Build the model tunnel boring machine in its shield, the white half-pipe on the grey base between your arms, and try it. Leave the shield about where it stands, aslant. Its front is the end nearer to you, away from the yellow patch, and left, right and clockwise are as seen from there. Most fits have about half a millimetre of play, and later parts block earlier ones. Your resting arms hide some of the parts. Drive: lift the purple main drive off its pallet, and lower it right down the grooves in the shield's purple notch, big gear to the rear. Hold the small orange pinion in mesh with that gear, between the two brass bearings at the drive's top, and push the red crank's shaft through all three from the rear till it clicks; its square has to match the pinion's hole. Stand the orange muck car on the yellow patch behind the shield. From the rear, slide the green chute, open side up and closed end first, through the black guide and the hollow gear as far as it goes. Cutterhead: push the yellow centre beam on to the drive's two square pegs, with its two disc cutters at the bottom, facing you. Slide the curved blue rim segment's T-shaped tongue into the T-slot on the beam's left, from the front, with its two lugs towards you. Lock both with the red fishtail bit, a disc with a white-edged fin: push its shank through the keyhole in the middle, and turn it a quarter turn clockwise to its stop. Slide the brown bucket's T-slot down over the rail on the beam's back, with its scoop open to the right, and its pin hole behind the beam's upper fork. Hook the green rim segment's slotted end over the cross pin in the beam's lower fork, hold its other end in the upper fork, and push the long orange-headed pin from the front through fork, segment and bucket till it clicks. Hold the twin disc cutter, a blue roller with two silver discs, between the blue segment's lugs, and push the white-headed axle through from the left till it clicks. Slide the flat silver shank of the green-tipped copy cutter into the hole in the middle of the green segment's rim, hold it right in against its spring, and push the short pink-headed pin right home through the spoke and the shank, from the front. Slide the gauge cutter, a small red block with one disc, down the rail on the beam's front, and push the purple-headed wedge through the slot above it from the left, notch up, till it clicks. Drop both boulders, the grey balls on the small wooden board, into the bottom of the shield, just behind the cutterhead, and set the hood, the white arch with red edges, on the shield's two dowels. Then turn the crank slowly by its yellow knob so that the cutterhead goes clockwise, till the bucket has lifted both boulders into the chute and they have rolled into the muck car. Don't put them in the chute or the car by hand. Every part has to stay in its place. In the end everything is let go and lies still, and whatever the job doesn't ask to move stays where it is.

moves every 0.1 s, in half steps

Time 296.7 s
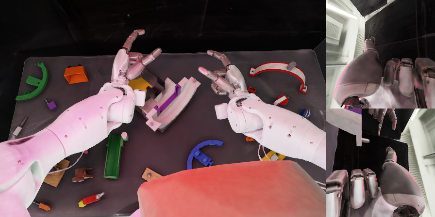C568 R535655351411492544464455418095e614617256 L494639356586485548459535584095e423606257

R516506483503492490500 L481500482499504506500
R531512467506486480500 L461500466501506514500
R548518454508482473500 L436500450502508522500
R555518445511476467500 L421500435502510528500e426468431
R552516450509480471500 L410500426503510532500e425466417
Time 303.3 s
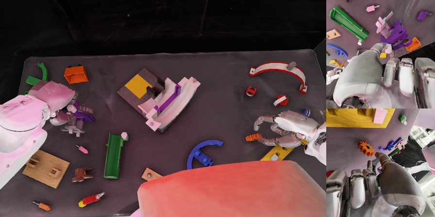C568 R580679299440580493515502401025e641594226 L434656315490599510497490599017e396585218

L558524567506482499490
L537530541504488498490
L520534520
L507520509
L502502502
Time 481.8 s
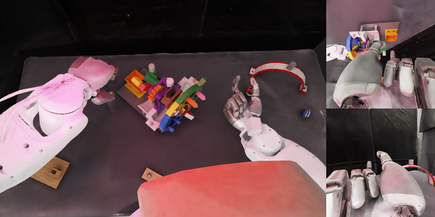C568 R569661340501437578570445454037e619634232 L461642325506598521497479598034e400594230

R526534502459518559500 L390552515492472481500
R530534505461520559500 L391556513492472481500
R532536505461520559500 L393560509492472481500
R530534505461520561500 L393562509493472483500
R530534505461520561500 L395564509495472484500
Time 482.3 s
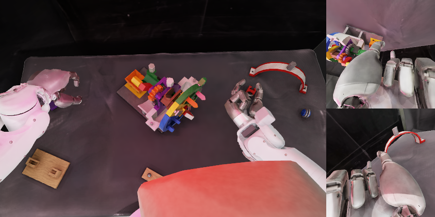C568 R577671341542484589585474455037e618636227 L432658328518597517468489594034e398593223

R528538504463518559500 L397568507498472482500
R526540504465516555500 L401568507498472482500
R522540504470512546500 L403574508498472482500
R520540506475510538500 L409576508500474482500
R514536505484506523500 L423574505499478486500
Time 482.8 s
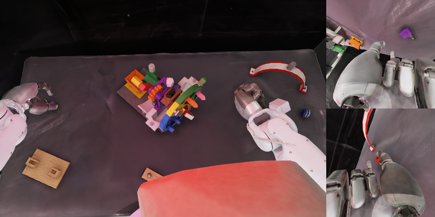C568 R584682342550531581585498448037e617637226 L405678330529593521443499582034e400599226

R508528505495502508500 L437570507501480488500
R502512502 L465556507501488492500
L486548505500494496500
L498524504
L500506502
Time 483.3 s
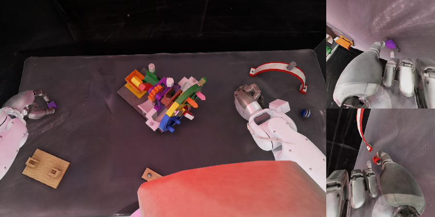C568 R584684343550533580585499448037e616638226 L398690331532592524437502577034e405607230

hold
hold
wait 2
R500504500 L502502500
R500506502 L502506502
R500508502 L502508502
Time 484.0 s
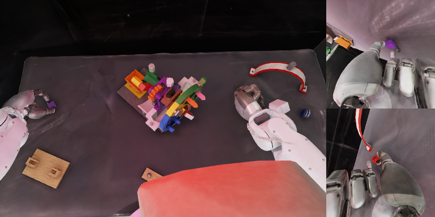C568 R584685343550533580585499447037e616638226 L398690332532592524437502577034e405608231

R500506502 L502508500
R500506500 L502506500
R500504500 L502506500
R500506502 L500506502
R500508502 L500508502
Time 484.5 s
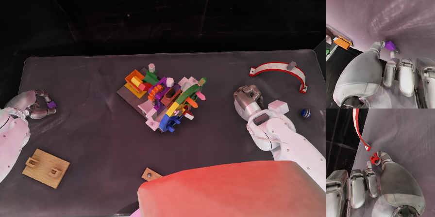C568 R585687343550533580585499447037e615639227 L398692332532592524437502577034e406609232

R500506502 L502508500
R500504502 L502506500
R500504502 L502506502
R500506500 L502506502
R500504500500500500491 L502504500500500500491
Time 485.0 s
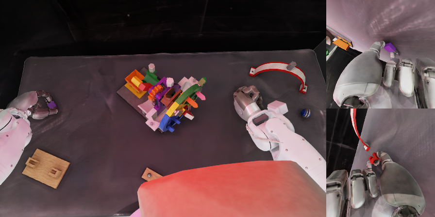C568 R585689343550533580585499447036e615639227 L399693332532592524437502577033e407610232

R500502500500500500491 L502502500500500500491
R500502500500500498490 L502502502500500500490
R500502500500500498494 L502502502500500500493
R502502500500500500491 L502500500500500500491
R502502500500500500491 L502498500500500500492
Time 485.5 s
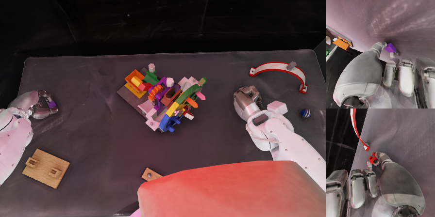C568 R585689343550532580585499448028e615639227 L400693333532591524437502578024e407610233

R500500500500500500491 L500500500500500500492
L500500500500500500492
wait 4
R496480500500498498490 L506478503498502500490
R492460497500496496490 L512456503498504498490
R470442493505488484490 L537440511495512494490
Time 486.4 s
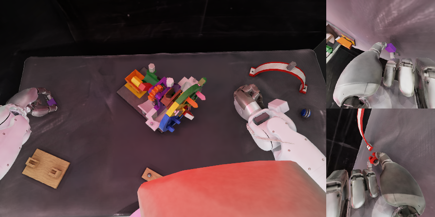C568 R582683342548530582587496450028e617637227 L403687333535591521440504580024e405607232

R449432488508478473490 L565432518487518489490
R434426478509468471490 L582428523485522487490
R428420474509460469490 L594426524485524485490
R431422468509456471490 L601428521487524485490
R431422464510454475490 L603430519487524487490
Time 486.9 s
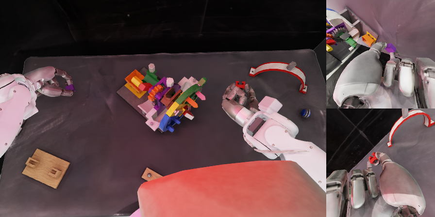C568 R564663335522513597595474482028e624630227 L426668338548587500459523589024e406602237

R431422458508454477490 L607430517485522489490
R434424454506454480490 L607432515487522489490
R436430454503456484490 L607432511487522489490
R440438455501458488490 L608432509487520491490
R438442452499460490490 L612432508487518493490e530478549
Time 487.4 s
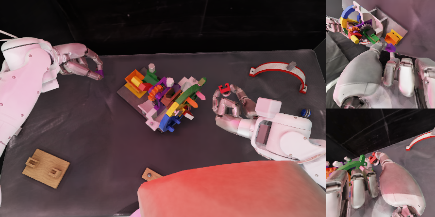C568 R545644323482509598589460521028e631620229 L455650341554581478480538590024e412600248

R438444452499464492490 L612434506488516495490e534472549
R440450455499466494490e506474525 L606438501490516499490
R440456457496468496490e501474530 L603444495490514499490
R432460454496468496490 L599450491492510501490
R424464451497468494490 L593458488494510503490
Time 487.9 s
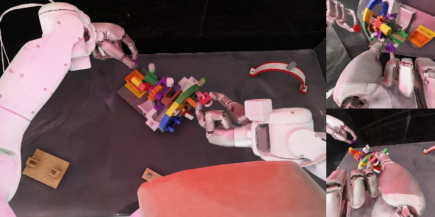C568 R528633310453515587576456549028e630615237 L483635341551578464491547588024e421595260

R426478455495474492490 L594462482494508503490e529460533
R427488462495480492490e473484560 L598462476494506503490e529450531
R433502466495484488490e477444574 L580466481496506504490
R440512475497488484490 L564476483498504504490
R466522493499494488490 L537488491
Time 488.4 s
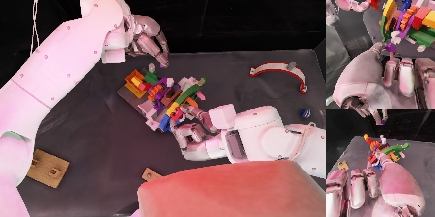C568 R510633301442525577561451562028e623608253 L504627336547578458494551586024e429587266

R491528507501500492490e490472523 L518494496e505464506
R499520506e499478512 L506498499e502464504
L500494502
hold
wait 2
R500502502
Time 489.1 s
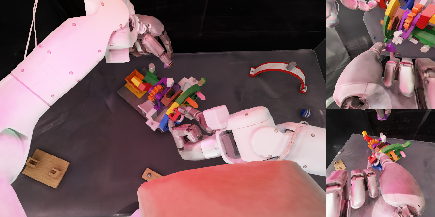C568 R510637302443526578560449562028e622604255 L505627335547578458494551586024e429583267

R502506502
R502504500500502500490
Re501468510
R500502500e501460512
R502500502
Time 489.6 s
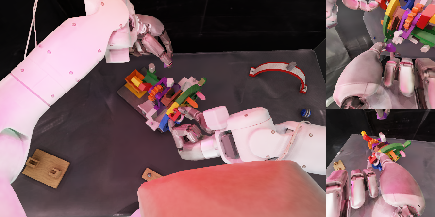C568 R510637302443526578561449561028e622600257 L505627335547578458494551586024e429583267

R502502502
R502504502
R502506500e499472508
R500504500e499466510
R502502504
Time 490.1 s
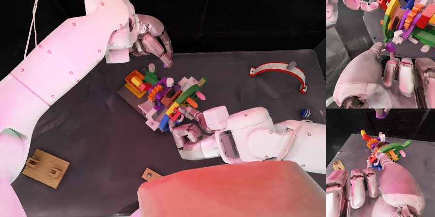C568 R510638302444526578561449561028e622597257 L505627335547578458494551586024e429583267

R502504504
R502504502
R502506502
R504508502e499476506
R504508502e499474506
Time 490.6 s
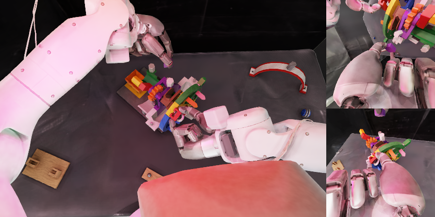C568 R511640303444526578561449561028e622595258 L505627335547578458494551586024e429583267

R504504504
R504504504
R504504502
R504506502
R504506504
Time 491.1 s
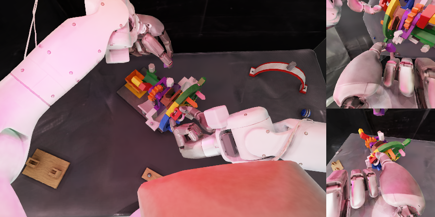C568 R511641303443526578561449561028e622594258 L505627335547578458494551586024e429583267

R504506504e500482504
R504506502e500480504
R504506502
R504506504
R504504504
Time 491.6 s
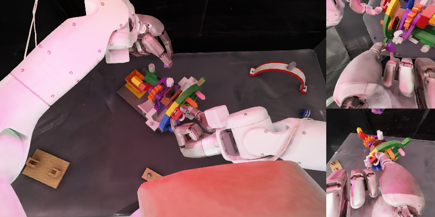C568 R512642304443526578561449561028e622593258 L505627335547578458494551586024e429583267

R504506502
R504508504
R504506504
R504506502
R506506503
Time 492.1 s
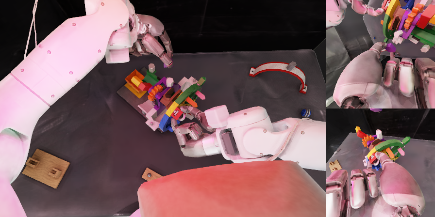C568 R512644305443526578561449561028e622593258 L505627335547578458494551586024e429583267

R506508505
R504506504
R504504502e498486504
R504506502e500486504
R504506504
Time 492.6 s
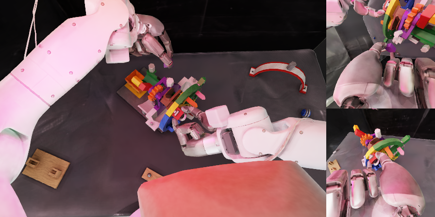C568 R513645305444526578561449561028e622593258 L505627335547578458494551586024e429583267

R504504502
R504504502
R504506504
R504506504
R504506502
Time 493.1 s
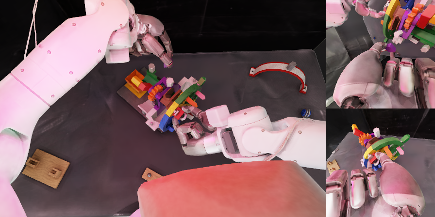C568 R513646306444526578561449561028e622593258 L505627335547578458494551586024e429583267

R504506502
R506506505
R504506502
R504504502
R504502502
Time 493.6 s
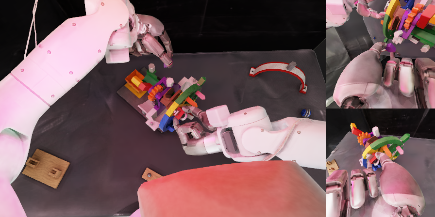C568 R514647306443526578561449561028e622593258 L505627335547578458494551586024e429583267

hold
hold
hold
hold
hold
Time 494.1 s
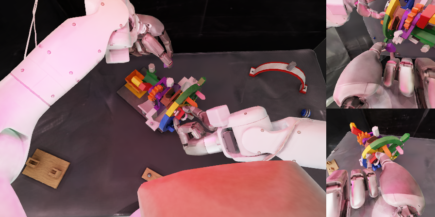C568 R514648306443526578561449561028e622593258 L505627335547578458494551586024e429583267

hold
hold
R500500500500500500514 L516502481501512494490
L533504463501524488490
R500498500500500500508 L554506438499530486490
